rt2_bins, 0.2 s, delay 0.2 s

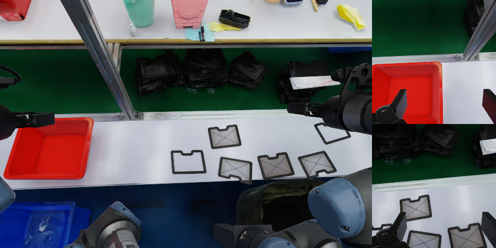R 404 -356 432, 51 4 -86, -4 -100 -7, 88. L 374 368 445, 51 2 -86, 0 -100 -3, 88. Camera 146 5 941, 38 -5 -92, -2 -100 4

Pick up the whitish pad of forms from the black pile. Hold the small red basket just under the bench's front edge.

0 158 129 121 150 122 112 0 128 128 128 128 128 128 0
